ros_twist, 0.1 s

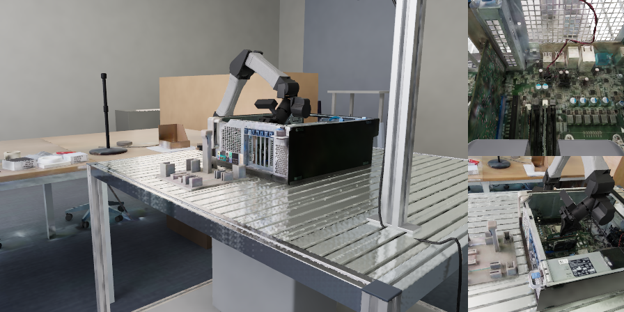R 360 157 57, 39 -60 -70, -86 -51 -4, 0. Camera 1677 -135 283, -98 12 -18, 12 99 0

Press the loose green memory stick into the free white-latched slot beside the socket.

twist: {linear: {x: 0.002, y: 0.006, z: -0.002}, angular: {x: -0.03, y: -0.05, z: 0.01}}
gripper: {position: 0.000}
